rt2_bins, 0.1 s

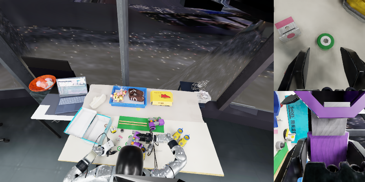R 253 -12 164, -4 100 -1, 0 1 100, 51. L 194 146 42, 40 -63 -67, -84 -54 1, 43. Camera -85 -15 1019, 67 5 -74, 11 -99 3

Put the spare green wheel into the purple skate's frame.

0 128 128 128 128 128 128 223 128 128 128 128 129 129 121
